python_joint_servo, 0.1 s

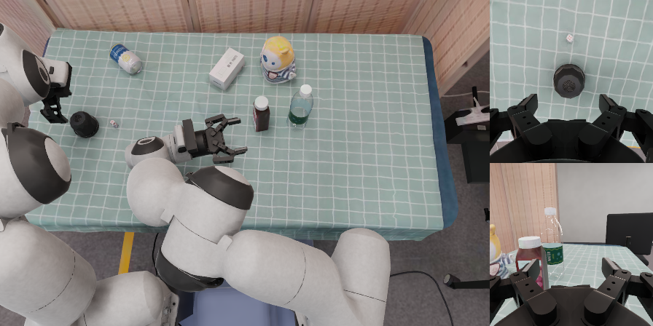R joints 71 54 -24 -98 -40 79 101, 443 -52 135, 15 -99 1, -99 -15 0, 85. L joints 13 21 8 -115 -4 135 70, 564 468 150, 0 0 -100, -100 2 0, 85. Camera 39 -48 1071, 32 -1 -95, -6 -100 -1
right.servo_j([1.241, 0.938, -0.420, -1.708, -0.705, 1.377, 1.755])
right.gripper.move(0.085)
left.servo_j([0.226, 0.362, 0.145, -1.999, -0.070, 2.353, 1.219])
left.gripper.move(0.085)

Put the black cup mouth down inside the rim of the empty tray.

finish()
